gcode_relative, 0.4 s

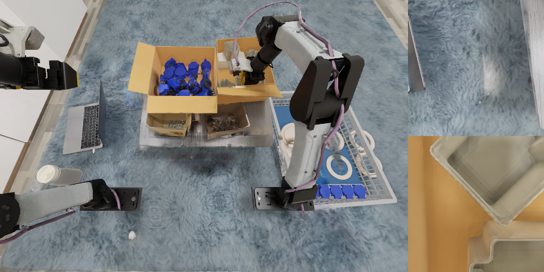R 451 -195 90, 3 34 -94, 99 11 7, 16. L 278 352 300, 47 -2 -88, -2 -100 2, 94. Camera -7 -36 618, 38 1 -93, 0 -100 -1

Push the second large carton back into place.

T1 G91 G1 X-4.6 Y-0.2 Z-1.7 A0.2 B0.6 C0.1 S16.2
